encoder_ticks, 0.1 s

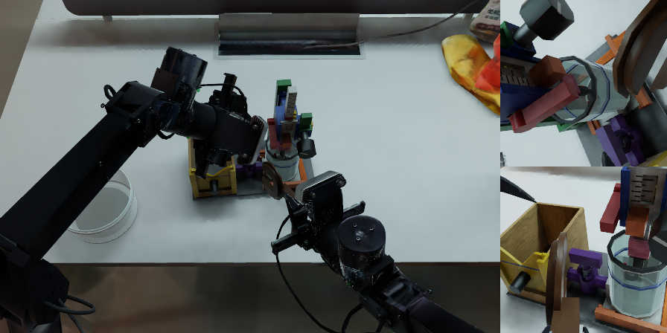R joints 36 76 38 22 4 10, 341 -53 174, 78 54 -31, 52 -84 -15, 14. L joints -24 114 112 -51 26 86, 440 33 214, 30 -63 -72, -79 26 -56, 45. Camera -4 -5 852, 51 4 -86, 6 -100 0
2463,2909,2475,2300,2088,2156,14,1777,3340,3319,1470,2347,3030,45

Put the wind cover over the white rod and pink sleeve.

2494,2916,2474,2299,2170,2042,0,1775,3342,3317,1478,2354,3028,44
